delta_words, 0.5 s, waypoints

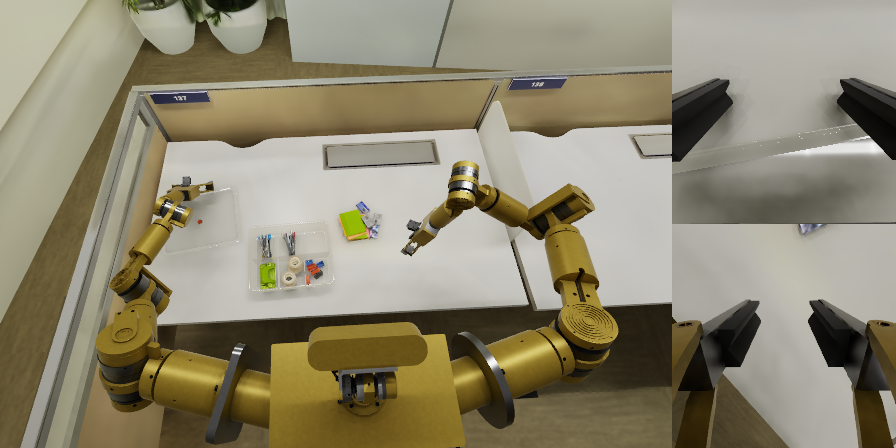R 235 1106 503, -15 98 14, 53 -4 85, 43. L -566 1254 847, -3 71 70, 100 -1 5, 87. Camera 1266, 0 89 47, 100 1 0

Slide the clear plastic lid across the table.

R right 0 tipaway 0 open 2 L down 6 away 1 tipaway 0 close 1
